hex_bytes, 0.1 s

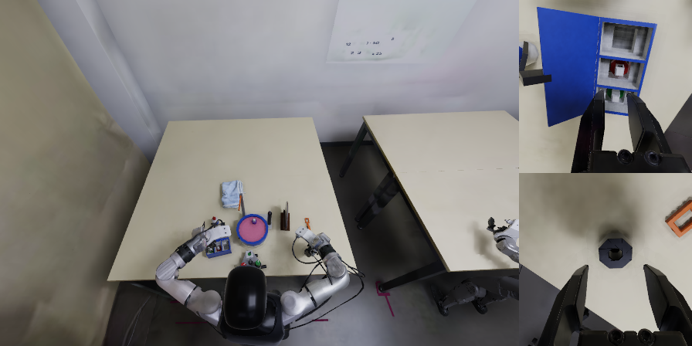R 232 1026 319, -10 99 6, 70 2 72, 50. L -228 973 342, 12 98 13, 25 9 -96, 21. Camera 1072, -1 79 62, 100 2 0

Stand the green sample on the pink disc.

80080080080080080060B7E08118207D57DF80AB8D
